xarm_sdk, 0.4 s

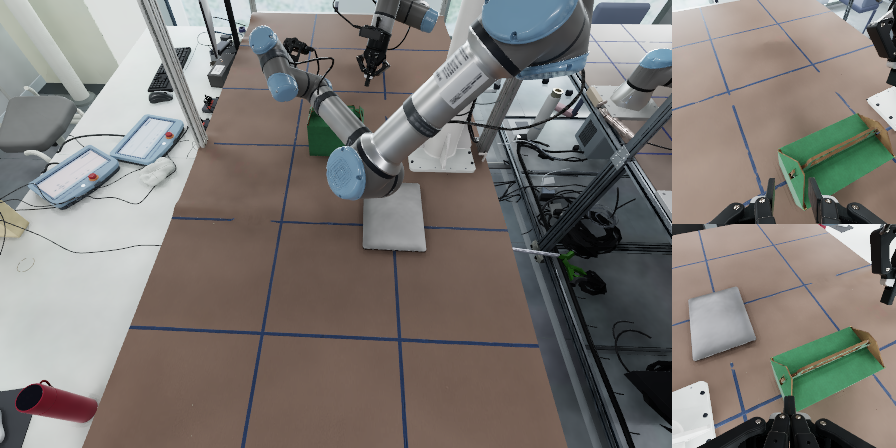R 307 -60 269, 23 48 -85, 90 -44 -1, 0. L 543 11 271, -23 -48 -85, -90 44 0, 40. Camera 378 1109 1013, 2 -58 -82, -100 -4 -1
right.set_servo_cartesian([307.5, -60.1, 269.2, -179.6, -32.1, 63.6])
right.set_gripper_position(2)
left.set_servo_cartesian([543.0, 11.4, 271.1, -179.8, -32.0, -116.4])
left.set_gripper_position(390)

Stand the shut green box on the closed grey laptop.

right.set_servo_cartesian([302.8, -221.8, 297.5, -179.6, -32.1, 63.6])
right.set_gripper_position(3)
left.set_servo_cartesian([542.8, 11.5, 271.1, -179.8, -32.0, -116.5])
left.set_gripper_position(387)
